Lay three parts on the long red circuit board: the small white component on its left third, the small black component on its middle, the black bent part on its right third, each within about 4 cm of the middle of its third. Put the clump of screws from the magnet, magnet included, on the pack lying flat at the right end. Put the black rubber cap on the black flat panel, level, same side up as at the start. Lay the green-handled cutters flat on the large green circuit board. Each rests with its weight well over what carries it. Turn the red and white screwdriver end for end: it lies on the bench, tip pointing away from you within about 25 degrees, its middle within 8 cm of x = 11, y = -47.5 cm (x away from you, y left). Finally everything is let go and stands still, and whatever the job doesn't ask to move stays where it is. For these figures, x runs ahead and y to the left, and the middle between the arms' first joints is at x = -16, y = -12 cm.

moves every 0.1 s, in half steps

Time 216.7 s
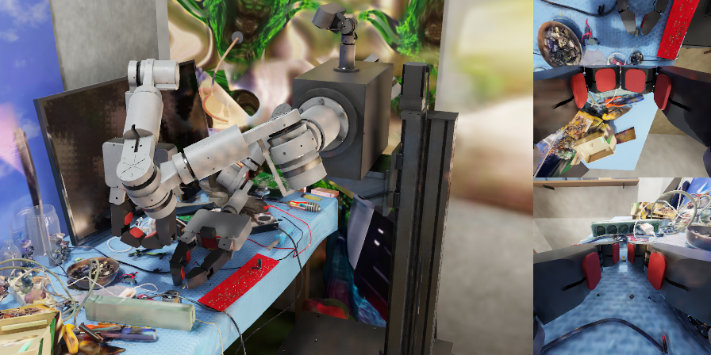C520 R445711631463525410408501538028e517630757 L427679609500600500592500461000e437608554

R502500499500500500522
hold
R500498500500500500509
R500500500500500500512
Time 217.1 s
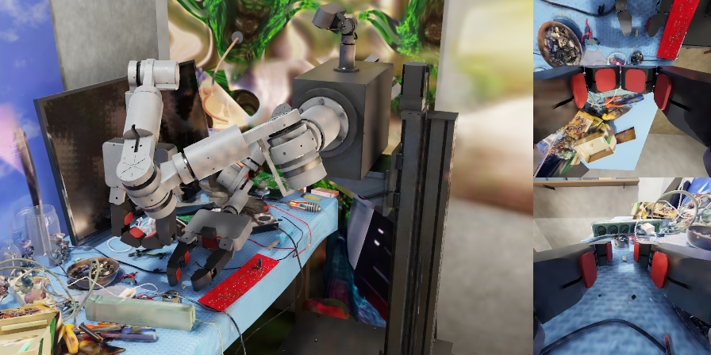C520 R445711630463525410408501538046e517630757 L427679609500600500592500461000e437608554

hold
R498500501500500500516
hold
hold
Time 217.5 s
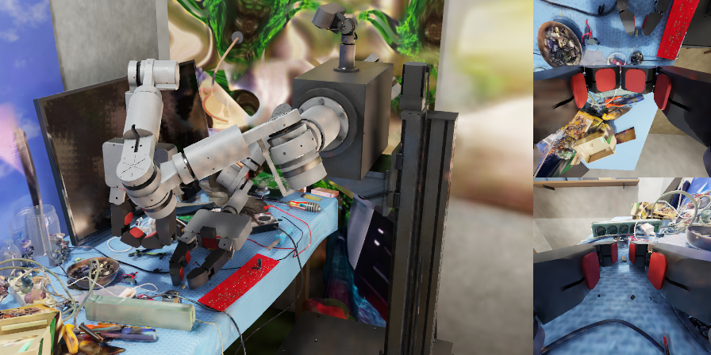C520 R445711630463525410408501538048e517630757 L427679609500600500592500461000e437608554

R500500500500500500520
hold
R500500500500500500507
R500500500500500500516
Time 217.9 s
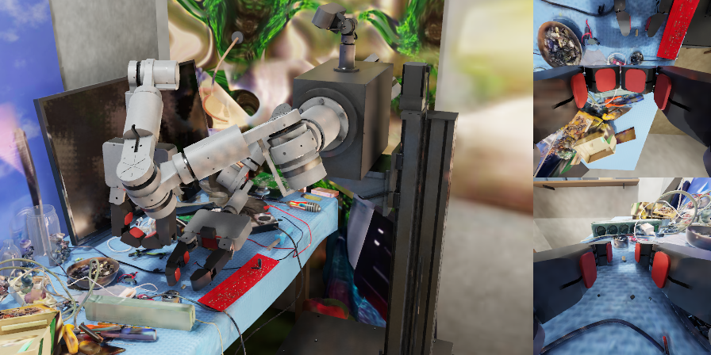C520 R445711630463525410408501538049e517630757 L427679609500600500592500461000e437608554

hold
R500500500500500500514
R500500500500500500506
hold
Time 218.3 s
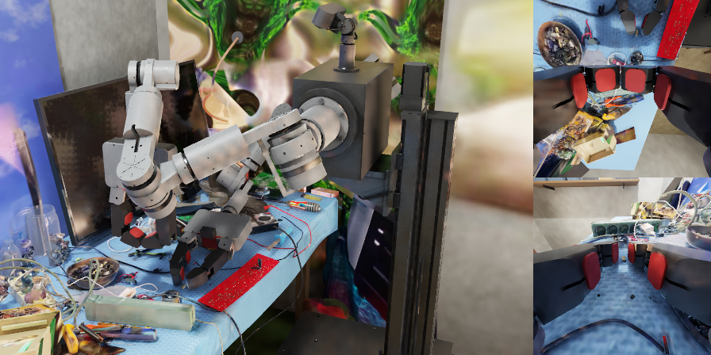C520 R445711630463525410408501538045e517630757 L427679609500600500592500461000e437608554

R500500500500500500518
R500500500501500502507
hold
R500500500500500500514
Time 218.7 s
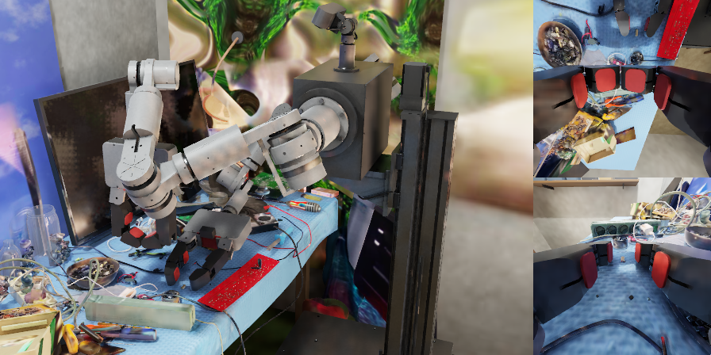C520 R444711630463525411408500539054e517630757 L427679609500600500592500461000e437608554

hold
R500500500500500500508
R500500500500500500522
hold
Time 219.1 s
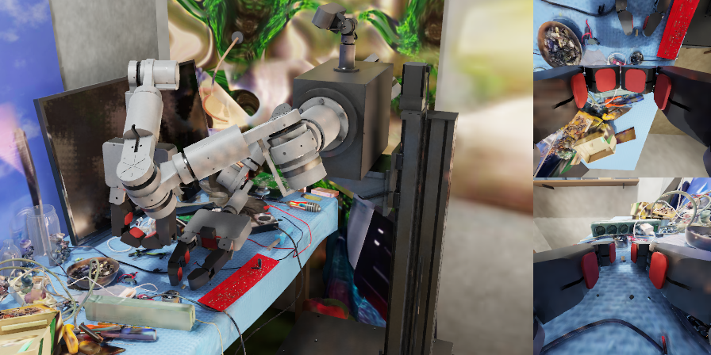C520 R445711630463525411408500539045e517630757 L427679609500600500592500461000e437608554

R500500500500500500509
R500500500500500500513
hold
R500500500500500500513
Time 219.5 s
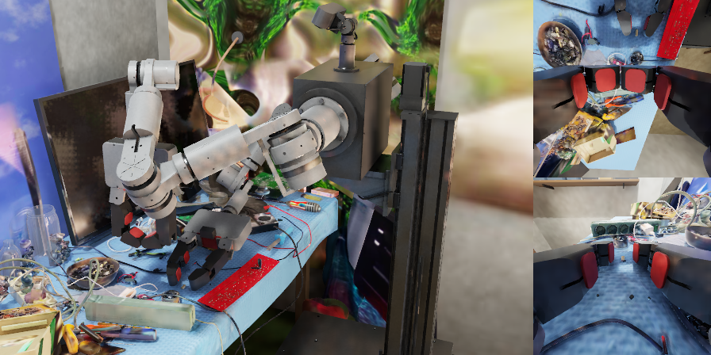C520 R445711630463525411408500538056e517630757 L427679609500600500592500461000e437608554

R500500500500500500509
hold
R500500500500500500518
R500500500500500500509
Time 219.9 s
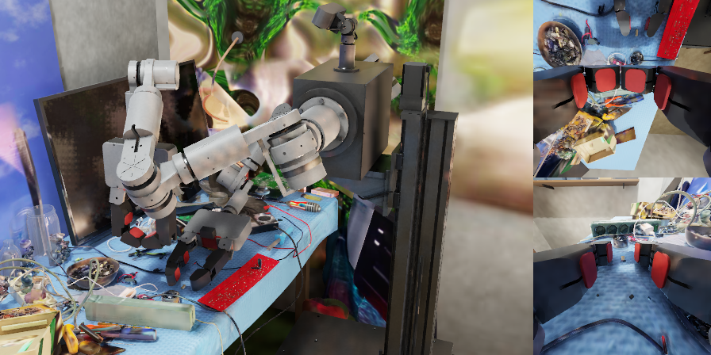C520 R445711631463525411408500538045e517630757 L427679609500600500592500461000e437608554

hold
R500500500500500500518
hold
hold
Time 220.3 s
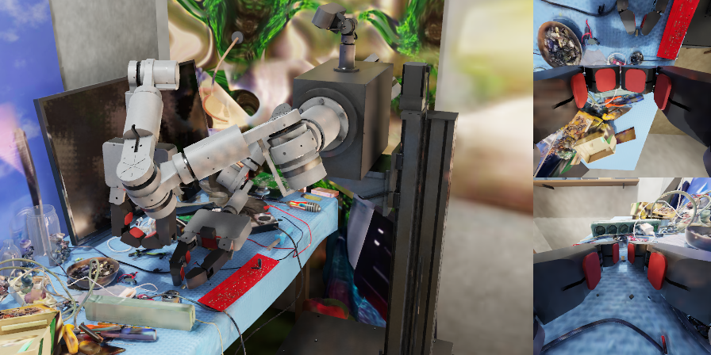C520 R445711631463525411408500538045e517630757 L427679609500600500592500461000e437608554

R500500500500500500515
hold
hold
R499500498500500500523
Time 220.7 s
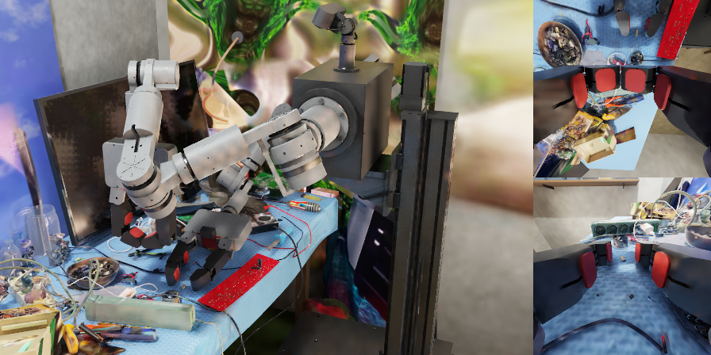C520 R445711631463525411408500539055e517630757 L427679609500600500592500461000e437608554

R498500496
R498500496500500500508
R499502498500500500515
R499502498
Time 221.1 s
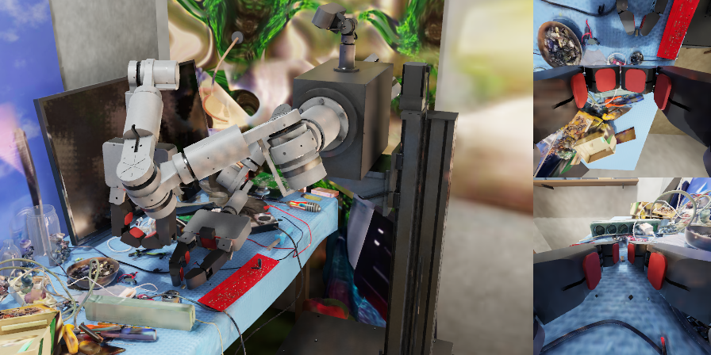C520 R444711630463525411408500539044e517630757 L427679609500600500592500461000e437608554

R498502496500500500516
R498502496
R499502498500500500513
hold
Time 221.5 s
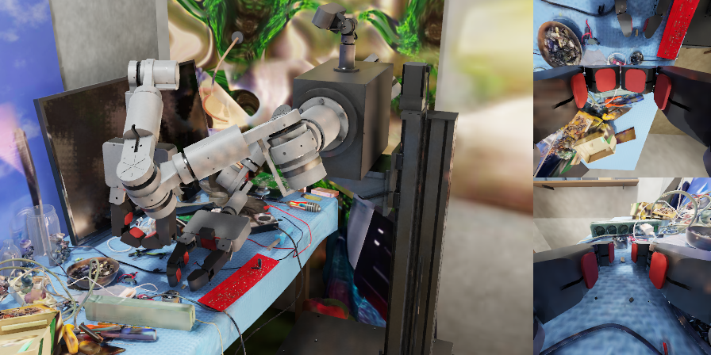C520 R444711629463524410408500539053e518631756 L427679609500600500592500461000e437608554

R500504500500500500505
R498504501502500499505
hold
hold
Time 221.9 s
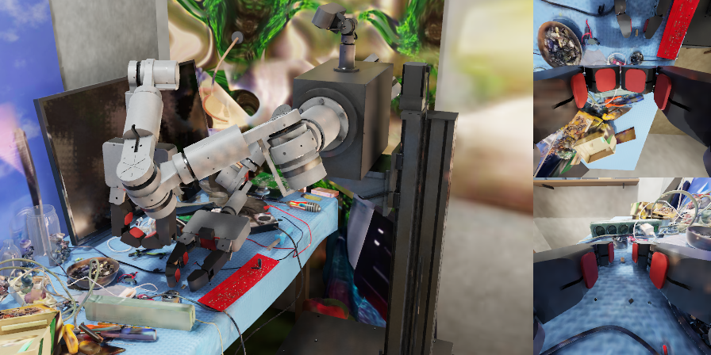C520 R444711629463525411408500538051e517631755 L427679609500600500592500461000e437608554

R501502502500500500507
hold
hold
hold
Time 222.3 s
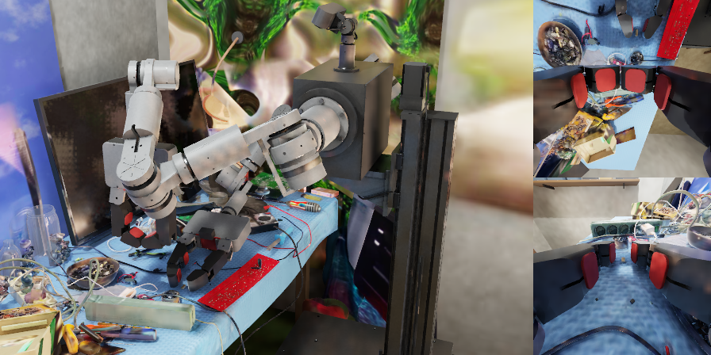C520 R444711629463525410408500538044e518631755 L427679609500600500592500461000e437608554

R500502500500500500508
R500500500500500500508
hold
R500500500500500500511
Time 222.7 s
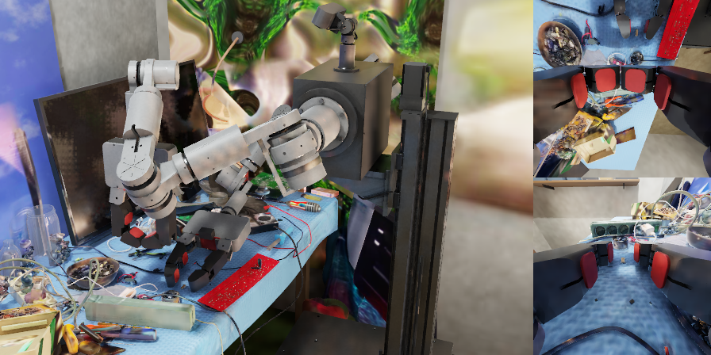C520 R444711629463525410408500538046e518631755 L427679609500600500592500461000e437608554

hold
R498500501500500500513
hold
R500504500500500500507
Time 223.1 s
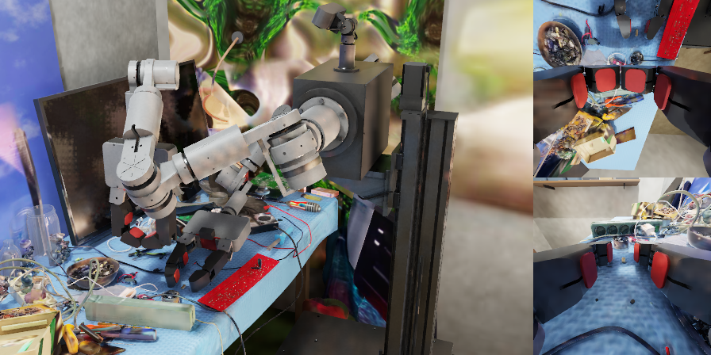C520 R444711629463525410407500538058e518631755 L427679609500600500592500461000e437608554

R500506500
R500504500
R500500500500500500500
R500500500
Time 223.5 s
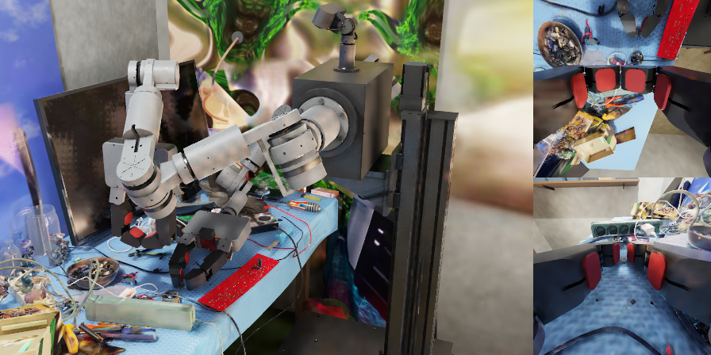C520 R444711629463524410408501538043e518631755 L427679609500600500592500461000e437608554

R500494500500500500519
R500494500
R500494500500500500505e497494503
R500500500500500500520
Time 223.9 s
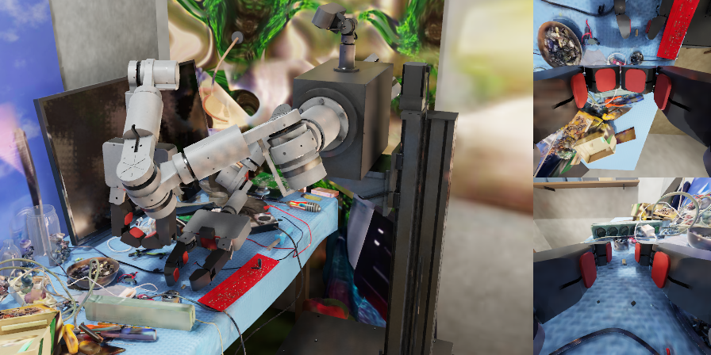C520 R444710629463524410408501538061e517630756 L427679609500600500592500461000e437608554

hold
R502498499500500500507
R500500500501500502519
hold
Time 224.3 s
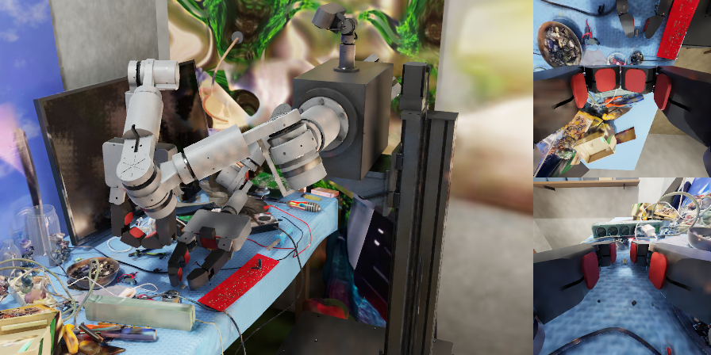C520 R445710629463524410408500538045e517630756 L427679609500600500592500461000e437608554

R500500500500500500511
R500498500500500500515
hold
R500500500500500500516
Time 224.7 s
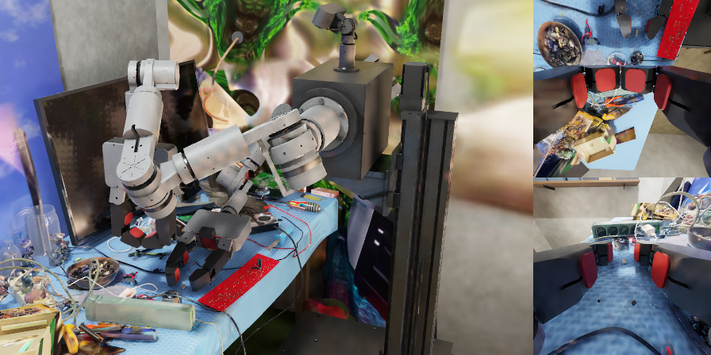C520 R445710629463524410408500538057e517630756 L427679609500600500592500461000e437608554

hold
hold
R500500500500500500519
hold
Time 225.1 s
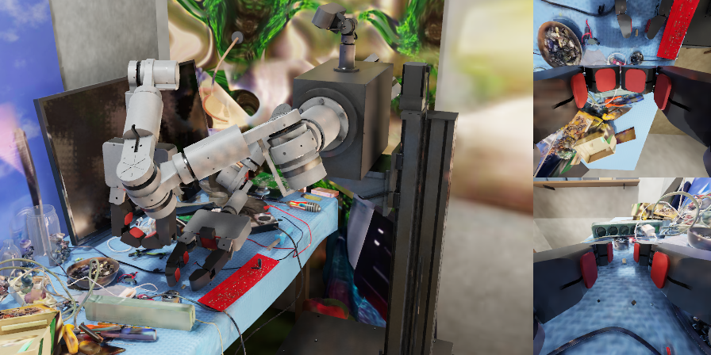C520 R445710629463525410408500538042e517630756 L427679609500600500592500461000e437608554

hold
R500500500500500500522
hold
R500498500500500500509
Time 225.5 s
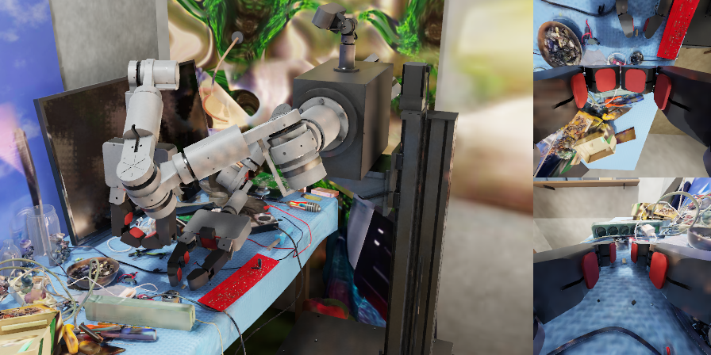C520 R445710629463525410408500538052e517630756 L427679609500600500592500461000e437608554

R500500500500500500515
hold
R500500500500500500515
R500498500500500500512
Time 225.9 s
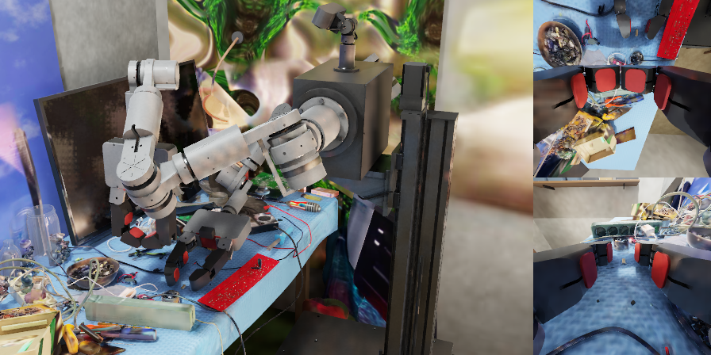C520 R444710629463525410408500538043e517630756 L427679609500600500592500461000e437608554

hold
R500500500500500500520
hold
hold
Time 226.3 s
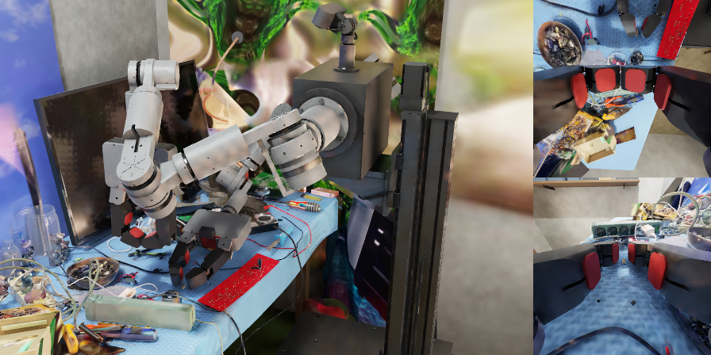C520 R445710629463525410408500538046e517630756 L427679609500600500592500461000e437608554

R500500500500500500521
hold
R500500500500500500507
R500500500500500500522
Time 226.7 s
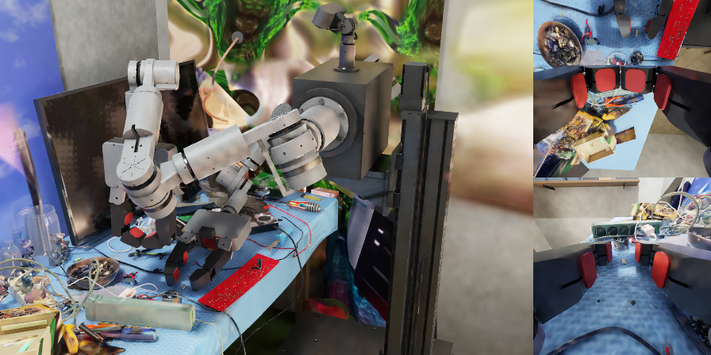C520 R445710629463525410408500538057e517630756 L427679609500600500592500461000e437608554

hold
R500500500500500500507
R500500500500500500525
hold
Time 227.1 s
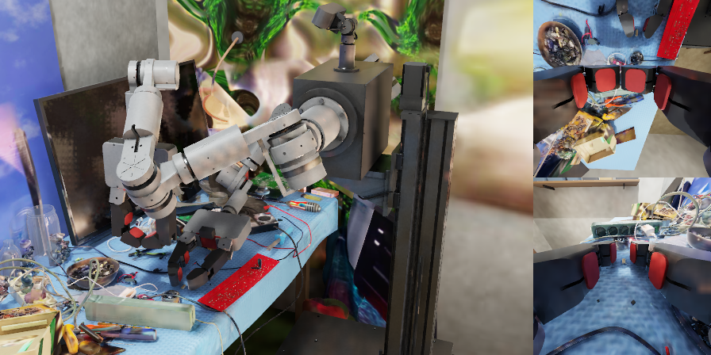C520 R444710629463525410408500538046e517630756 L427679609500600500592500461000e437608554

R500500500500500500512
R500500500500500500509
hold
R500500500500500500518
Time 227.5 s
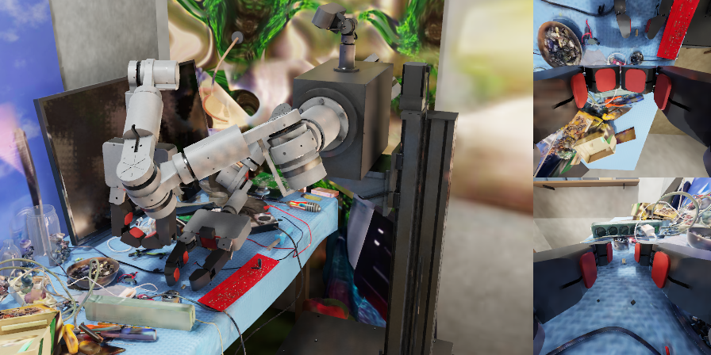C520 R444710629463525410408500538059e517630756 L427679609500600500592500461000e437608554

hold
hold
R500500500500500500513
hold
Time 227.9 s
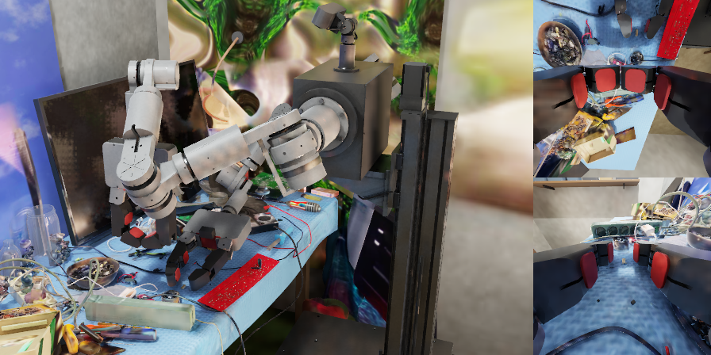C520 R444710629463525410408500538054e517630756 L427679609500600500592500461000e437608554

R500500500500500500505
R500500500500500500521
hold
R500500500500500500507
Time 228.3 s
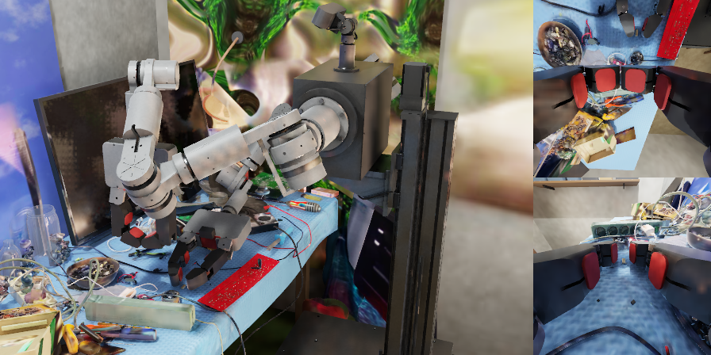C520 R444710629463525410408500538036e517630756 L427679609500600500592500461000e437608554

R500500500500500500519
hold
R500500500500500500507
R500500500500500500521
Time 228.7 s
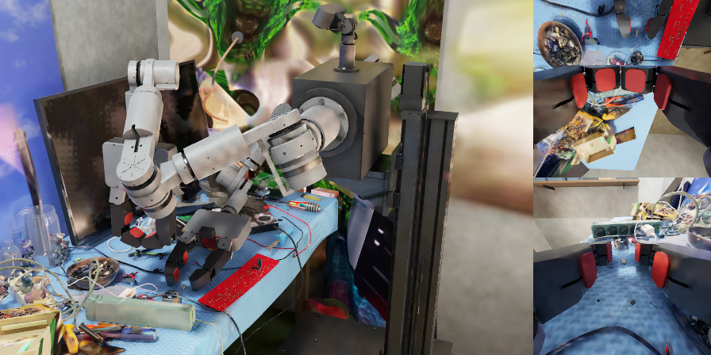C520 R444710629463525410408500538052e517630756 L427679609500600500592500461000e437608554

hold
R500500500500500500510
R500500500500500500513
hold
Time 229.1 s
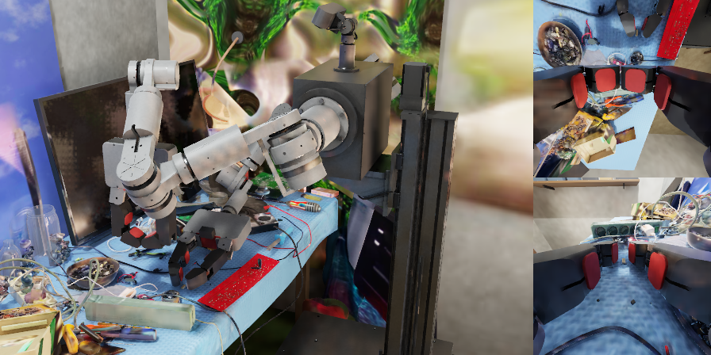C520 R444710629463525410408500538046e517630756 L427679609500600500592500461000e437608554

R500500500500500500518
hold
hold
R500500500500500500518
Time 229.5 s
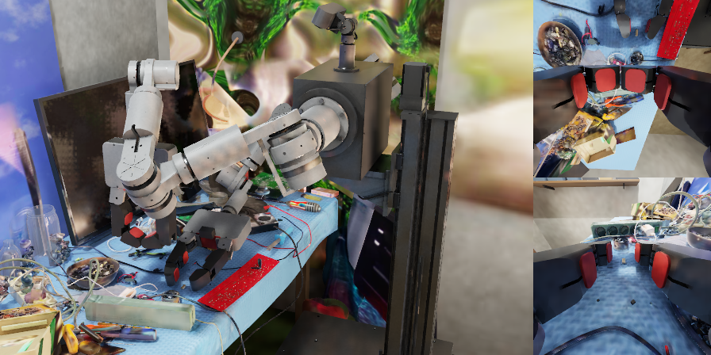C520 R444710629463525410408500538057e517630756 L427679609500600500592500461000e437608554

hold
R500500500500500500506
R500500500500500500522
hold
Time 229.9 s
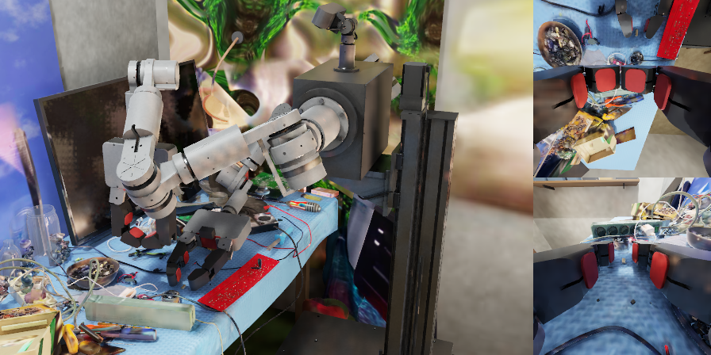C520 R444710629463525410408500538044e517630756 L427679609500600500592500461000e437608554

R500500500500500500507
R500500500500500500520
hold
R500500500500500500510
